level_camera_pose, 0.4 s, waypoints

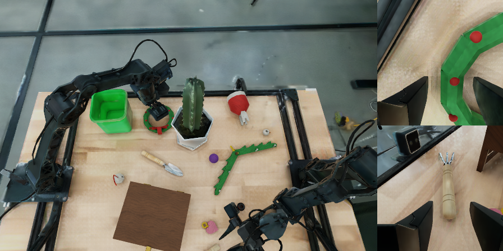R 128 796 -54, -78 42 -46, -50 2 87, 35. L -141 825 443, 1 100 1, 60 0 -80, 41. Camera 843, 1 91 41, 100 -1 0
R532699237422542454450502587035 L465706361501600501560500420041

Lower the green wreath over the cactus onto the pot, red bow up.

R532699237422542454450502587036 L465707361501600501560500420007
